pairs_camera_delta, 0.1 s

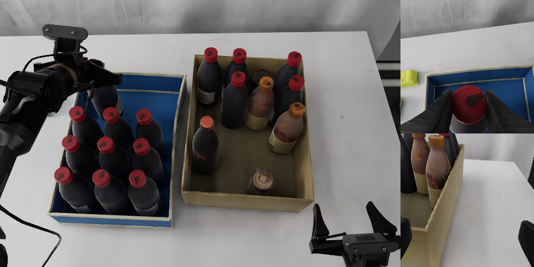R 283 152 711, -4 -74 67, 100 -5 1, 100. L -224 -138 748, 9 -34 94, 99 14 -5, 30. Camera 865, 1 -46 -89

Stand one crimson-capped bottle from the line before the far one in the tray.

R: position x=+0 y=+0 z=+0 grip=+1 | L: position x=-24 y=+12 z=+21 rotation rx=-0.5 ry=-1.0 rz=-2.0 grip=-30
